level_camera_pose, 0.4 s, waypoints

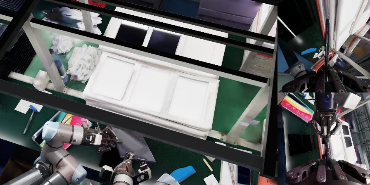R -42 1142 295, 8 68 73, 37 -70 61, 10. L -86 1179 362, 89 46 -2, 37 -68 64, 11. Camera 1493, 0 89 46, 100 0 0
R489785324508568573537430561010 L479795340589546498537432564011

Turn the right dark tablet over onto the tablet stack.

R489785323508568573537430561021 L479795340589546498537432564000
